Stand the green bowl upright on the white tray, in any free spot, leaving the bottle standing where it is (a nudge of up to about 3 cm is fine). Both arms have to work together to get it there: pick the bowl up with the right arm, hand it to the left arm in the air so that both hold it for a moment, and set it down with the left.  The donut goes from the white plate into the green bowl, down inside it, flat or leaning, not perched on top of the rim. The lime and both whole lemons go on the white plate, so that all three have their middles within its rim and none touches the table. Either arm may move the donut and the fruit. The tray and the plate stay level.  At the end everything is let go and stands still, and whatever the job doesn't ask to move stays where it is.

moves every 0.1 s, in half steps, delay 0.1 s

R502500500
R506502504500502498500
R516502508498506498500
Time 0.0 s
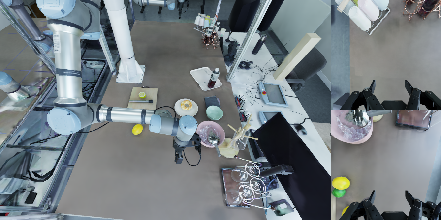C555 R517706317489599494506494400088 L546699744498599513497513401087

R526504513498510496500
R539506521496516494500
R551508527494520492500
R563512534494526490500
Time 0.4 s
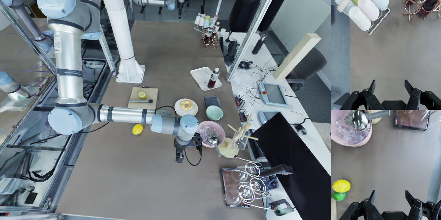C555 R521706319491599493499493400088 L546699744498599513497513401087

R571514542494530488500
R581516550494534486500
R588518558496536486500
R596518566496540484500
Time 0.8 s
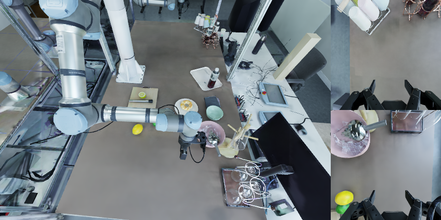C555 R529708323495599491487490401088 L546699744498599513497513401087

R600520575498542482500
R604522583497546480500
R606524593499548480500
R609524601501550478500
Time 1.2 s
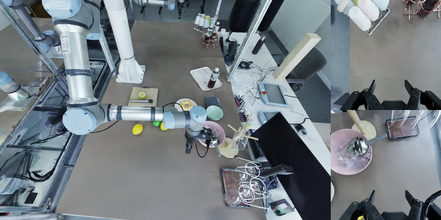C555 R541711332500600490469491405088 L546699744498599513497513401087

R609526609503552478500
R607526617505552478500
R605526623509554478500
R601528629511554478500
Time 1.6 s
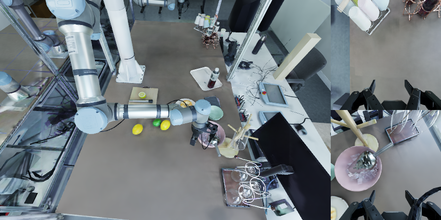C555 R554714345507599491448496414088 L546699744498599513497513401087

R598528635513554478500
R594528640515554480500
R588526642517552480500
R582526642520552481500
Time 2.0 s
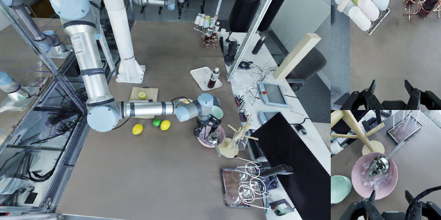C555 R567717363516599494428507430088 L546699744498599513497513401087

R574524642522550483500
R568522640524548485500
R560522636524546485500
R554520633524542487500
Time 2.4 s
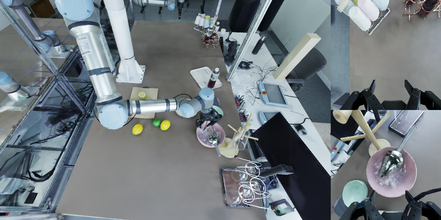C555 R574720378521598499418517446088 L546699744498599513497513401087

R547518625522540489500
R541516617522536491500
R535514605520532493500
R528512593518528494500
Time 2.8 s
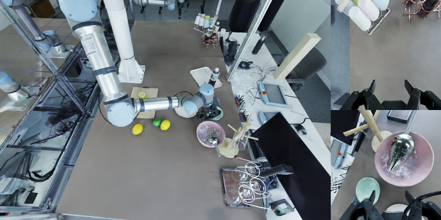C555 R580722393526597504410525463088 L546699744498599513497513401087

R524510579516524496500
R518508564512518496500
R513506546508512498500
R509504530506508498500
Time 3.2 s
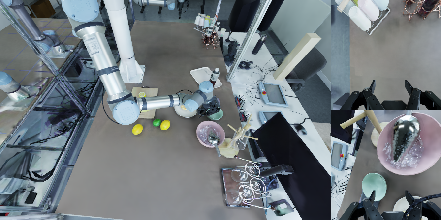C555 R582723401528596507408528472088 L546699744498599513497513401087

R504502518
R502500512
R502500508
R500500506
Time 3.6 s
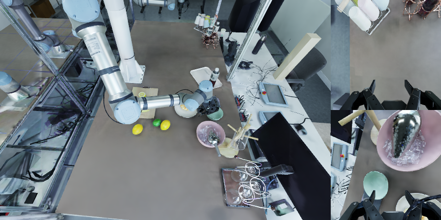C555 R583723403528596508408529474088 L546699744498599513497513401087

R500500504
hold
R502508510500502500460
R506516518500506500460
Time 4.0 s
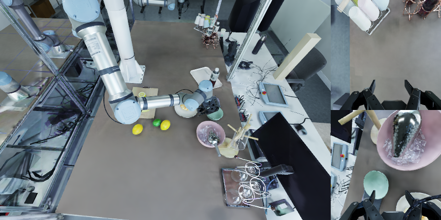C555 R583723403528596508408529474088 L546699744498599513497513401087

R509524524500510500460
R509528528500512500490
R509532530500514500460
R509528528500514500470
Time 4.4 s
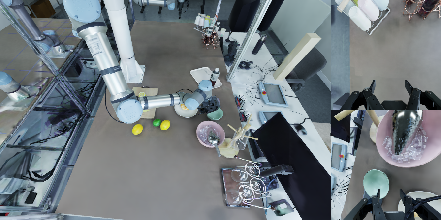C555 R584726406529596507407530478048 L546699744498599513497513401087

R509532520500510502482
R510532514500506502482
R510534508500504502494
R510534504
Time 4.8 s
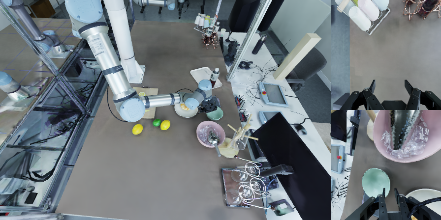C555 R585730409529596506406529482030 L546699744498599513497513401087

R510532502
R508530500
R508524500
R506522500
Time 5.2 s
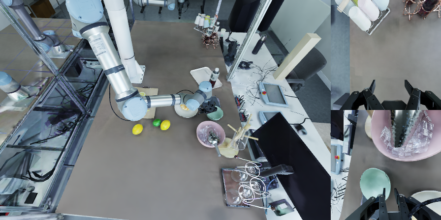C555 R586734409528596506406529482030 L546699744498599513497513401087

R506520500
R506520498
R504518498
R504518498
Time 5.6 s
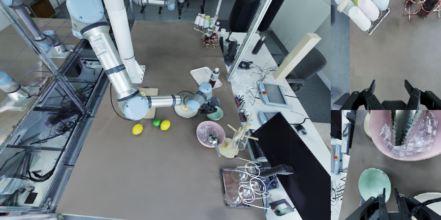C555 R587736409528596506406529483030 L546699744498599513497513401087

R504516498
R504514500
R504512500
R504512500
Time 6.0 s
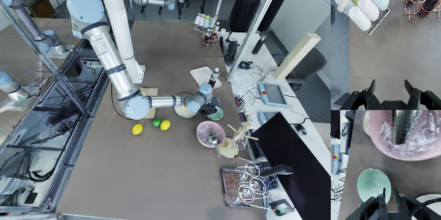C555 R587738410528596506406529483030 L546699744498599513497513401087

R502510498
R502510498
R502508498
R502508498
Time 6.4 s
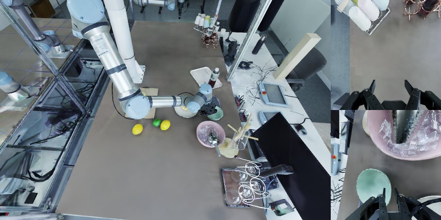C555 R588739410528596506406529483030 L546699744498599513497513401087

R502508498
R502508498
R502508498
R502508500
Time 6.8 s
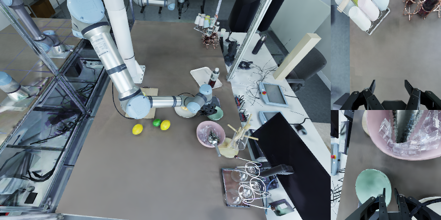C555 R588740410528596506406529483030 L546699744498599513497513401087

R502508500
R502510500
R502508498
R502506498
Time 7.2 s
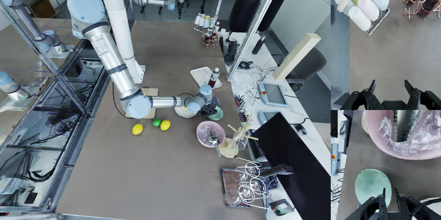C555 R588741410528596506406529483030 L546699744498599513497513401087

hold
hold
hold
hold
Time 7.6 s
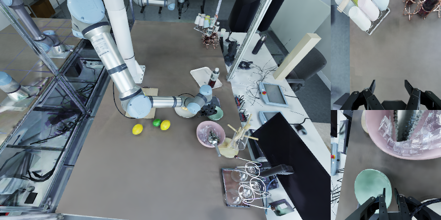C555 R588741410528596506406529483030 L546699744498599513497513401087

R500500498498500500470 L500500500500500500460
R500498498500500500470 L500500500500500500460
R500498500500500500470 L500500500500500500460
hold
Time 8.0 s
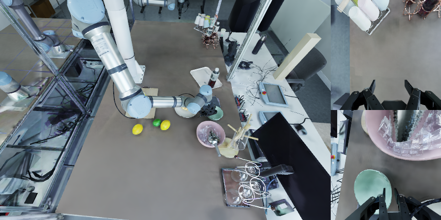C555 R588741409528596505406529483017 L546699744498599513497513401078

R498498500500500500484 L500498500500500500460
R498498500 L500498500500500500466
R498484500 L502488490500500500480
R498470500 L501478478500500500480
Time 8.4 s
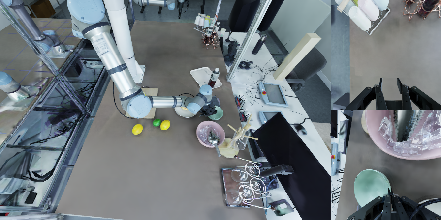C555 R588741410528596505406529482003 L545699744498599513497513401043

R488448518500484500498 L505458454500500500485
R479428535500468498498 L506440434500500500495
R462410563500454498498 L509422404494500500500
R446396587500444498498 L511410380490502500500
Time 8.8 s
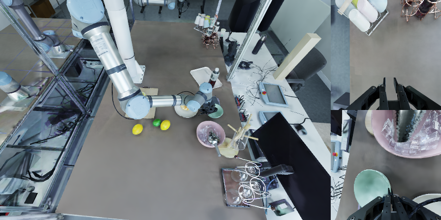C555 R586735413528596508408529475003 L546694739498599513497513401027

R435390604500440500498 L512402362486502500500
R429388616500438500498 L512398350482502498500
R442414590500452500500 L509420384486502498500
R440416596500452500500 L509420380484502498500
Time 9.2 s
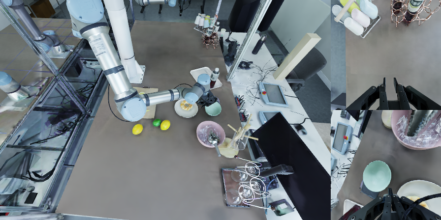C555 R579722425525596514417529453000 L547683722498600507497507400027

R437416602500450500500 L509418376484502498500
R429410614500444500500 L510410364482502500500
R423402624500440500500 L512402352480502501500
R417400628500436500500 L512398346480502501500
